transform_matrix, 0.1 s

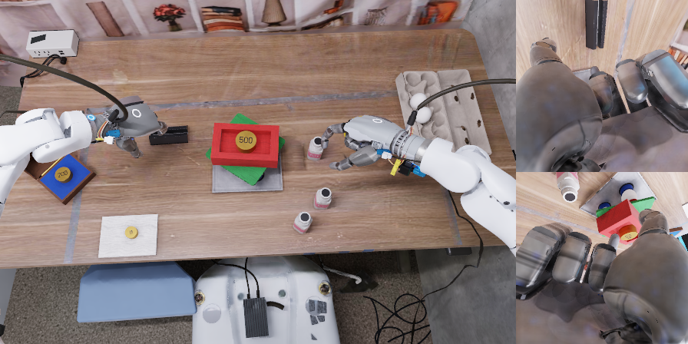R 465 -164 216, -10 49 -87, -98 -21 0, 39, tips -53 -139 232, -49 -187 233, -19 -137 131, 1 -142 128, 18 -151 119. L 548 272 169, 21 27 -94, 78 -62 0, 59, tips -85 130 223, -86 201 223, -42 139 132, -21 145 131, -2 149 119. Camera 102 24 1036, 37 -2 -93, -6 -100 0
right matrix: 0.186 -0.977 -0.104 0.465 -0.848 -0.213 0.485 -0.164 -0.496 -0.002 -0.868 0.216; gripper: 0.039; thumb: -0.053 -0.139 0.232; index: -0.049 -0.187 0.233; middle: -0.019 -0.137 0.131; ring: 0.001 -0.142 0.128; little: 0.018 -0.151 0.119
left matrix: 0.586 0.781 0.214 0.548 0.734 -0.624 0.267 0.272 0.342 0.001 -0.940 0.169; gripper: 0.059; thumb: -0.085 0.130 0.223; index: -0.086 0.201 0.223; middle: -0.042 0.139 0.132; ring: -0.021 0.145 0.131; little: -0.002 0.149 0.119

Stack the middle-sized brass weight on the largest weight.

right matrix: 0.186 -0.977 -0.103 0.465 -0.848 -0.213 0.485 -0.164 -0.496 -0.003 -0.868 0.216; gripper: 0.042
left matrix: 0.465 0.869 0.169 0.541 0.817 -0.495 0.296 0.343 0.341 0.000 -0.940 0.168; gripper: 0.061; thumb: -0.085 0.131 0.223; index: -0.085 0.201 0.223
